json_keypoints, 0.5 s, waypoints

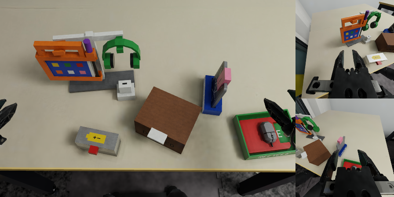R 318 -291 207, 88 32 -35, 34 -94 0, 56. L 316 286 194, 86 -33 -38, -35 -94 3, 24. Camera 78 -9 677, 46 -1 -89, -1 -100 0
{"right": {"points": [212.2, -329.3, 248.9, 305.1, -255.2, 207.5, 330.9, -326.4, 207.2]}, "left": {"points": [212.5, 326.2, 239.4, 308.4, 265.5, 194.7, 323.9, 307.0, 193.4]}}

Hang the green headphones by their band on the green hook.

{"right": {"points": [212.1, -329.2, 248.8, 305.0, -254.8, 207.6, 331.0, -326.6, 207.3]}, "left": {"points": [213.2, 328.2, 248.0, 311.0, 268.6, 205.7, 326.4, 311.0, 205.6]}}
